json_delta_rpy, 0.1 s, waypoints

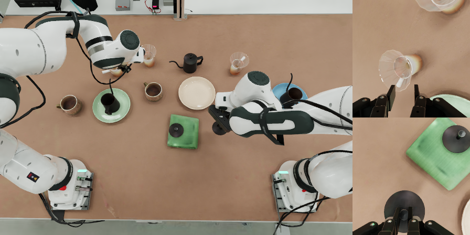R 212 -183 117, -14 17 -98, 79 61 -1, 16. L 512 324 160, 31 40 -86, -54 -67 -51, 34. Camera -92 12 1041, 35 1 -94, 1 -100 -1

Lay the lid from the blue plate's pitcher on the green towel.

{"right": {"position": {"x": -30.0, "y": 94.0, "z": -23.1}, "rotation": {"roll": 1.4, "pitch": 0.4, "yaw": 10.7}, "grip": 0.00}, "left": {"position": {"x": 9.0, "y": -8.7, "z": -9.8}, "rotation": {"roll": -0.6, "pitch": -0.2, "yaw": -0.5}}}
